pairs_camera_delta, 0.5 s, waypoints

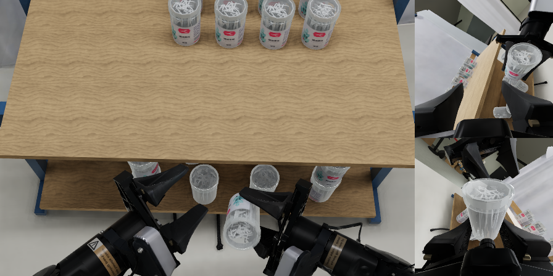R 56 108 774, -86 -40 32, 24 -87 -42, 47. L -27 77 712, 73 -55 40, 34 80 49, 65. Camera 989, 0 -46 -89

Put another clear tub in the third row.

R: position x=-19 y=-2 z=-27 rotation rx=+10.0 ry=+1.4 rz=-12.6 grip=-44 | L: position x=-3 y=+50 z=-14 rotation rx=+9.2 ry=+3.5 rz=+14.7 grip=+1
